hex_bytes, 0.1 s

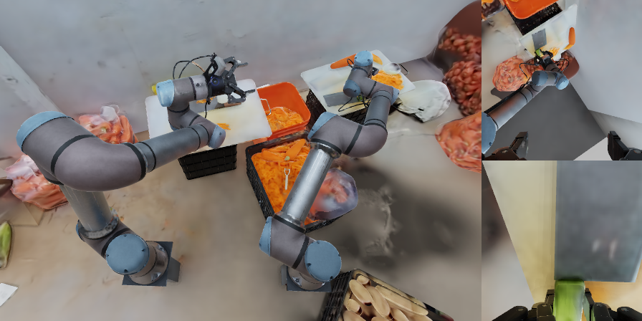R 670 1058 972, 40 91 10, -23 -1 97, 34. L 41 651 687, 90 15 40, -26 -55 79, 88. Camera 1441, 1 88 48, 100 -1 0

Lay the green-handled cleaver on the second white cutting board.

800800800800800800422800800800800800800007
